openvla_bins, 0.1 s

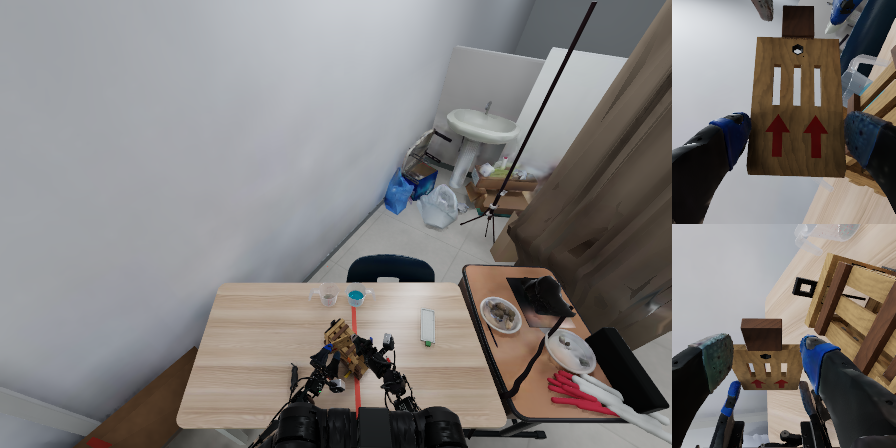R 70 413 1012, -56 -36 74, 38 69 62, 42. L -5 449 1013, 51 -72 46, 39 68 63, 60. Camera 1221, 1 -71 -71

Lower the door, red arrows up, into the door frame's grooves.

128 128 129 128 128 128 101 128 128 128 128 128 128 52
